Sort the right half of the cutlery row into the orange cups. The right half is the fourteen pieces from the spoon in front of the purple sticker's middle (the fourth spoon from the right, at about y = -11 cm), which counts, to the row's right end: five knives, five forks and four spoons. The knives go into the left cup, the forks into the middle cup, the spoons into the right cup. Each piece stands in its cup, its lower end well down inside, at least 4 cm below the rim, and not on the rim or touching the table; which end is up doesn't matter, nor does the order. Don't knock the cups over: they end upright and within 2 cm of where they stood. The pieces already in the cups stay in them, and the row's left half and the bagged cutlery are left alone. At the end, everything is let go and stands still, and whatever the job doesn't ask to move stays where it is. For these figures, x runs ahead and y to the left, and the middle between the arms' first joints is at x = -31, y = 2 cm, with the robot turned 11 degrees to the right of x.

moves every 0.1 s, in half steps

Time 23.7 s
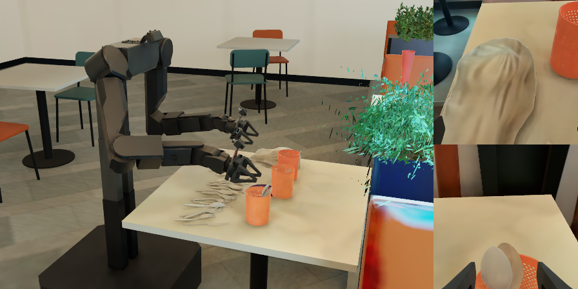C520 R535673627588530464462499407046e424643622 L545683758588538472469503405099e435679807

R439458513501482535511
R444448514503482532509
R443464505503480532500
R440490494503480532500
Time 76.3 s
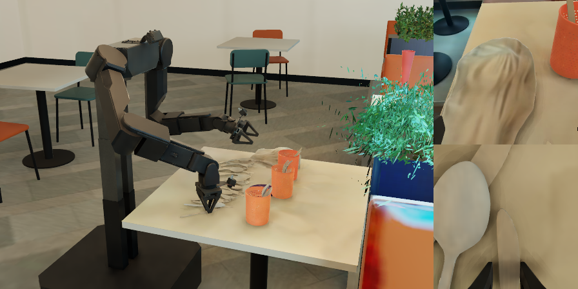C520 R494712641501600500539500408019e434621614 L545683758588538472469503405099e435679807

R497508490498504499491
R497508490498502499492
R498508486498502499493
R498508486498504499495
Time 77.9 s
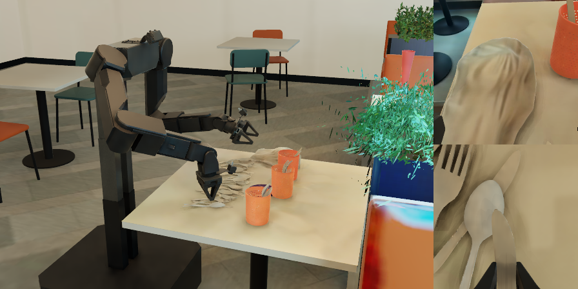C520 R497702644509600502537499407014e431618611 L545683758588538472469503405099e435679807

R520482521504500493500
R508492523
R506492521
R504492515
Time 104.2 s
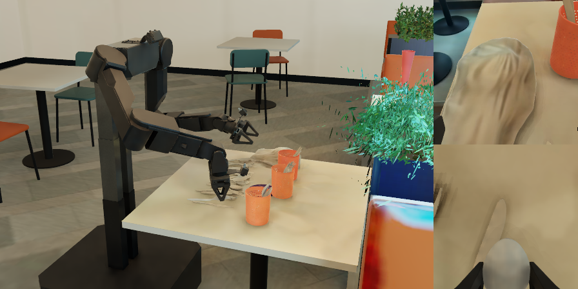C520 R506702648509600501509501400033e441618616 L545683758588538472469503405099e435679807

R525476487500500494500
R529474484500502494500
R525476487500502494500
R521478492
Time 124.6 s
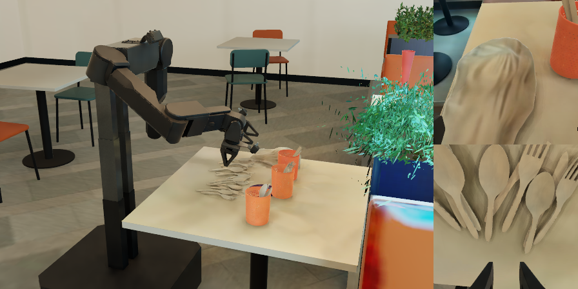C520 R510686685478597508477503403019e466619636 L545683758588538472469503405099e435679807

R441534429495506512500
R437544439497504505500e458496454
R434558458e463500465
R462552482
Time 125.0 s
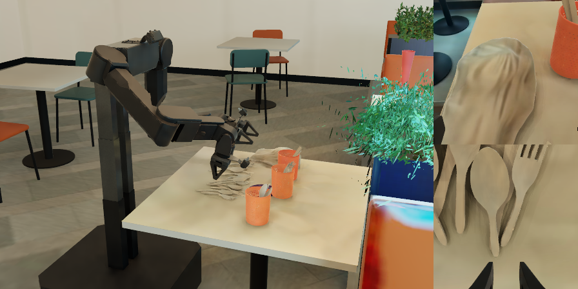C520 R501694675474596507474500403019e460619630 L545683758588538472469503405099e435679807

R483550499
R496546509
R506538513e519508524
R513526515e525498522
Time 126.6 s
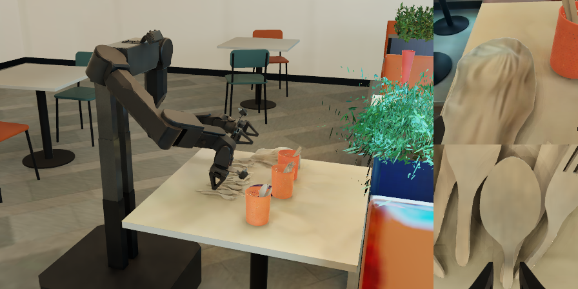C520 R499707680473596508475501403019e463624635 L545683758588538472469503405099e435679807

hold
hold
R503502497
R507502496
R507504496
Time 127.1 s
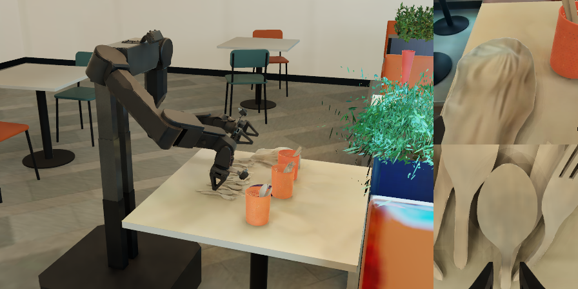C520 R500707679474596507475500403019e463624635 L545683758588538472469503405099e435679807

R506506498
R502508499
R498510501
R497512503
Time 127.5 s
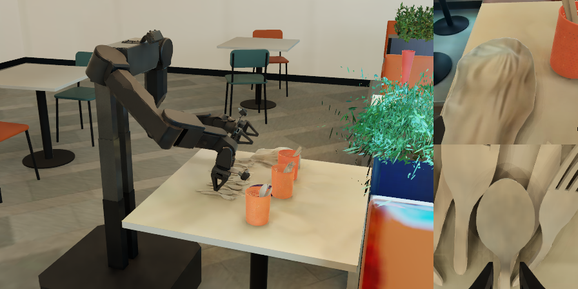C520 R501708678474596507475500403019e464624636 L545683758588538472469503405099e435679807

R495514504e505500505
R495514504e505498505
R491510505
R501504502
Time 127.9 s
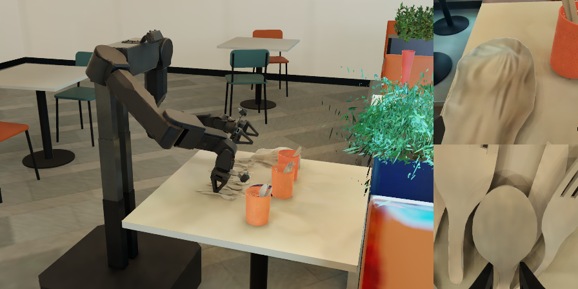C520 R501710678474596506475500403019e464624637 L545683758588538472469503405099e435679807

R499506502
R497504503502502501495
R495504504502502501495
R493502506503502503492
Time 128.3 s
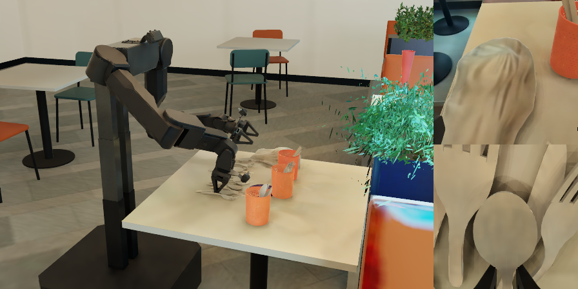C520 R502711678475597506475500403014e464624637 L545683758588538472469503405099e435679807

R493504506503502503494
R493504506502502501494
R493502504502502501495
R495502504502500501495
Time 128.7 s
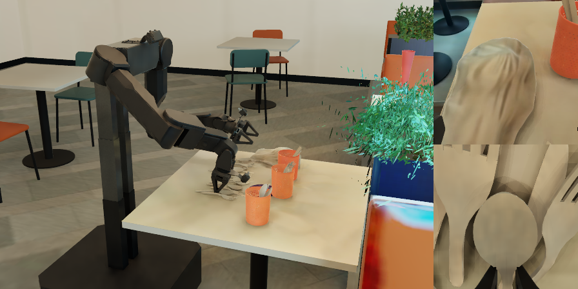C520 R501711678475597507475500403013e464624637 L545683758588538472469503405099e435679807

R495492497501500502506
R493482491500500500500
R495452489497500490500
R498420486495500483500
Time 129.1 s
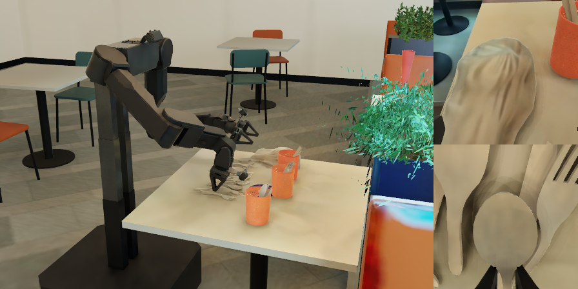C520 R500706678476597505473499404013e464622635 L545683758588538472469503405099e435679807

R514430475498498484500
R522460475501496489500
R517486470
R514490463496502495500
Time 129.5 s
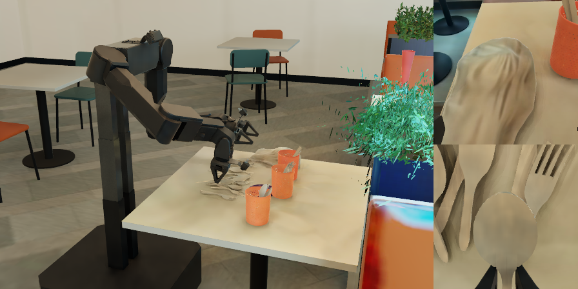C520 R502699676482598506476502403013e462617631 L545683758588538472469503405099e435679807

R518488460495504495500
R517488464496504495500
R516490468496502495500
R512492468497504497500
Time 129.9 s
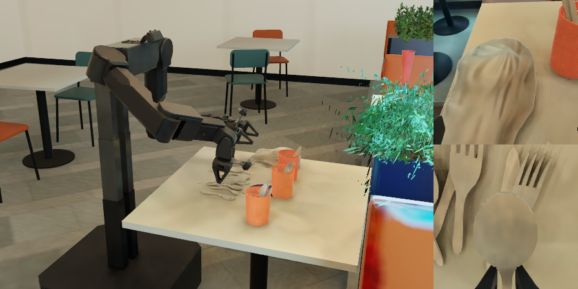C520 R504698673483598506476502403013e462616630 L545683758588538472469503405099e435679807

R514490467495504495500
R512490470496502495500
R510492476
R506496478
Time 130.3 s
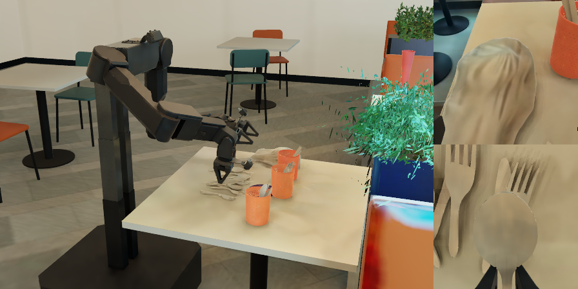C520 R505697671484599505476502403013e461615629 L545683758588538472469503405099e435679807

R507496481
R505496482
R505496482
R505496482
R504496486
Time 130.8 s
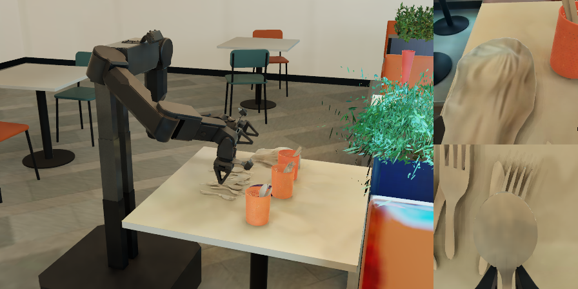C520 R506697670485599505476501403013e461615629 L545683758588538472469503405099e435679807

R504496491
hold
hold
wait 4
R511484487495502491500
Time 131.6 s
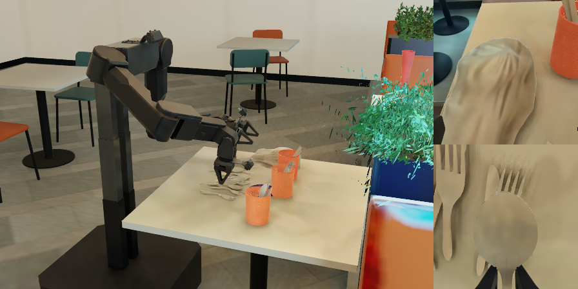C520 R507697668486599504475500403013e460614627 L545683758588538472469503405099e435679807

R520468474493504481500
R532442458492504471500
R538428456490502463500
R541420453489502460500
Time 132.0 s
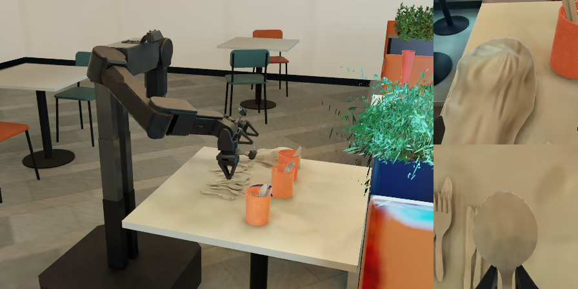C520 R515685657509599495470498405013e455609622 L545683758588538472469503405099e435679807

R540420456489502460500
R539422454488504458500
R539422454488502458500
R538426452489502460500
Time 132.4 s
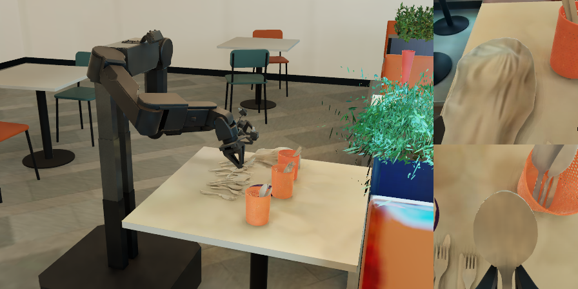C520 R524669645539590483465498406013e448605616 L545683758588538472469503405099e435679807

R542430449487504460500e465506481
R544446448488504464500e472516487
R538472456494504471500
R526508453494504479500
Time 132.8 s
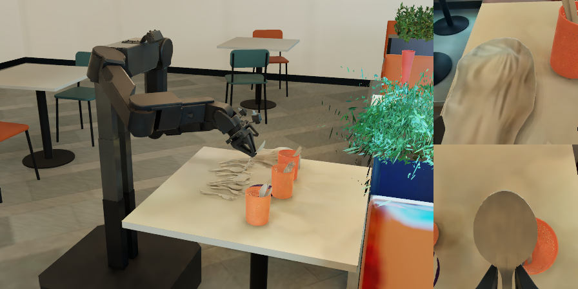C520 R534656636561576475463499407012e443605613 L545683758588538472469503405099e435679807

R528518444494506479500
R521534448496506485500
R515552456495506489500
R502570477
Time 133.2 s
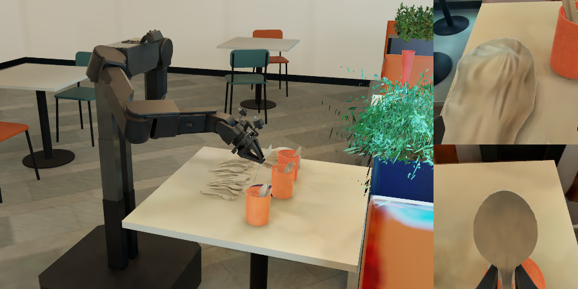C520 R540659624571563469460500408012e440611613 L545683758588538472469503405099e435679807

R495582495
R493580512504498505500
R496576522505498505500
R494572524e501550518
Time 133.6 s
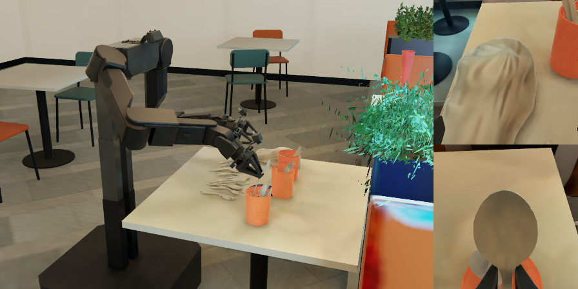C520 R539670622571563468460499409012e439617614 L545683758588538472469503405099e435679807

R492570525e499550519
R492564523
R495554520
R499538519
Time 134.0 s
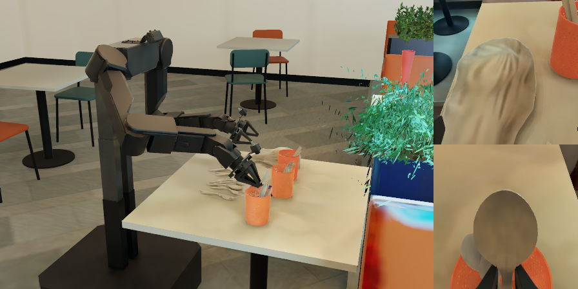C520 R538679622571563468459500409012e438623616 L545683758588538472469503405099e435679807

R498536521
R499530525
R499524525
R500518523
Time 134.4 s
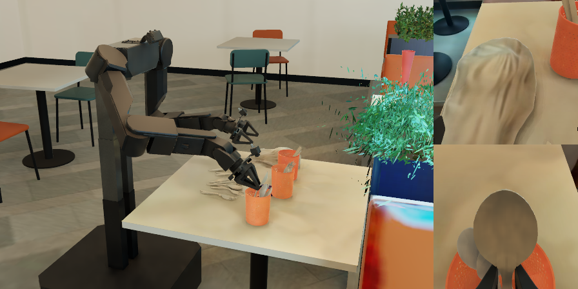C520 R538681622570564468459499409012e438624616 L545683758588538472469503405099e435679807

R500518523
R500518523
R500518523
R499514519
R498508509
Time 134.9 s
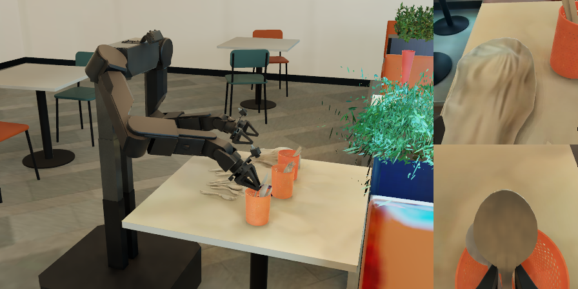C520 R538682625570564470460500408012e439625617 L545683758588538472469503405099e435679807

R499504502
hold
hold
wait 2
R501496502500500500514
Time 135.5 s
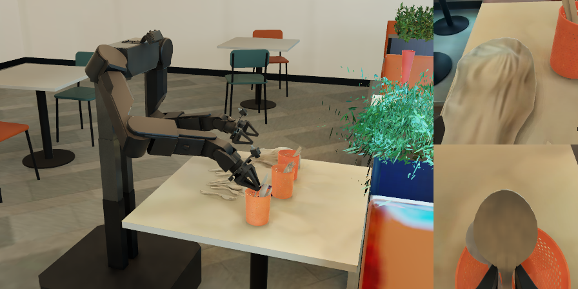C520 R538683625570564470460500408014e439625617 L545683758588538472469503405099e435679807

R501492502500500500511
R482480509501500504519
R463468515502500506513
R450454522509496518517
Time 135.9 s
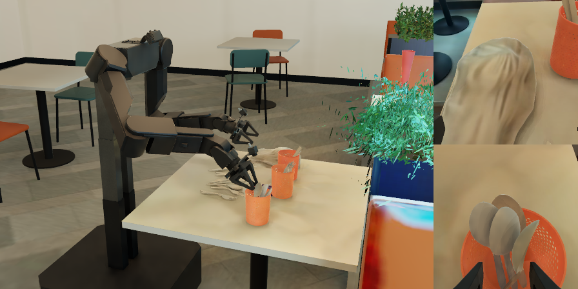C520 R533682628565570471459500409037e438623616 L545683758588538472469503405099e435679807

R440452517515498531510
R449442518515498531513
R448450531515498533508
R448478546517498537496
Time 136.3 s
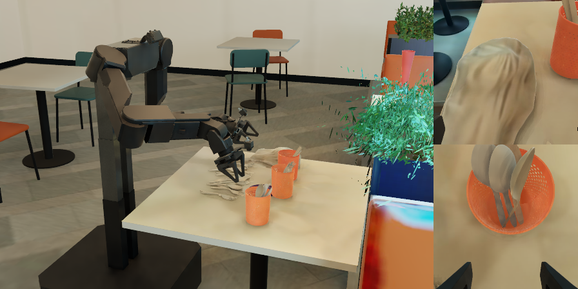C520 R520676634542589482458501409049e437614612 L545683758588538472469503405099e435679807

R454492550517498537494
R465506553515498537491
R478516564517496537493e544500523
R486522568518498536491e550508530
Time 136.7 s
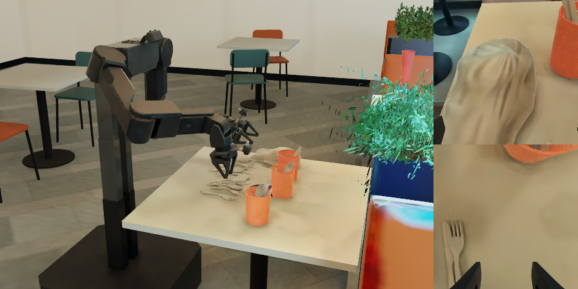C520 R511679646514599495459502409036e443611615 L545683758588538472469503405099e435679807

R485524552516502535493
R478526541515502537491
R486522539512502534494
R490520538511502530500
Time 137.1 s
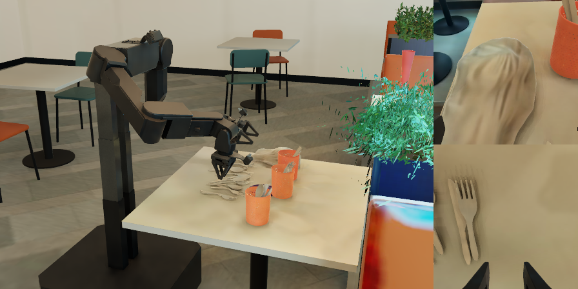C520 R506686657486599508457501410025e452613621 L545683758588538472469503405099e435679807

R492524538512502528500
R490536538507502517500e537498529
R487550541500502506500e528510527
R490550532495496504500
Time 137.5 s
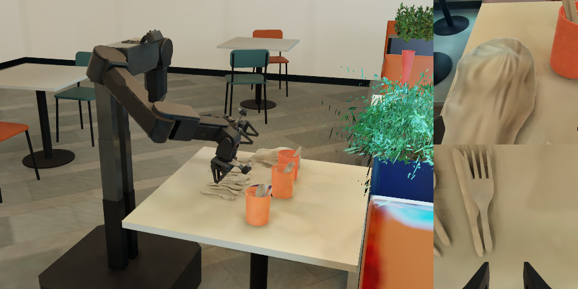C520 R502693665475596513456501410025e458614626 L545683758588538472469503405099e435679807

R501548527
R499552517
R503544512
R508530506
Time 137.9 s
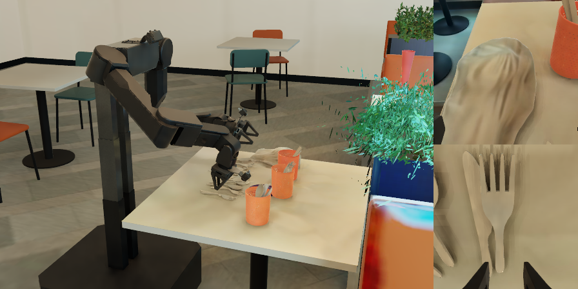C520 R503702670475596512457501410025e460621630 L545683758588538472469503405099e435679807

R508522506
R507516502
R507514502
R506506500
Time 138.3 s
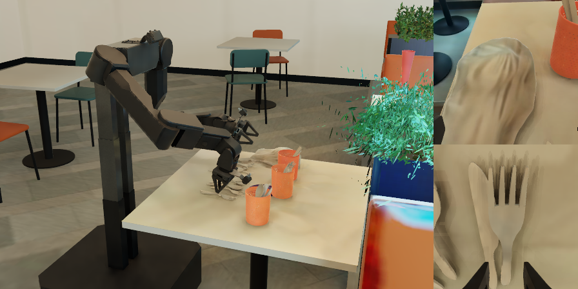C520 R503706672475596512457500410025e461623633 L545683758588538472469503405099e435679807

R504502499
R503500497
R503500497
R503498497
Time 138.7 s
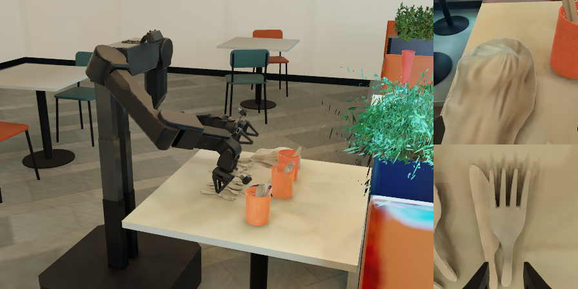C520 R504706672475596512457500410025e461624633 L545683758588538472469503405099e435679807

hold
hold
R498500501499502498500
R496502501
R492504502
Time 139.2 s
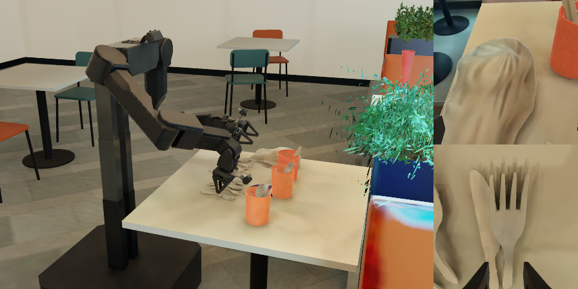C520 R504707671476596512456500410025e461624633 L545683758588538472469503405099e435679807

R492506500
R493508498
R496512499
R496514499
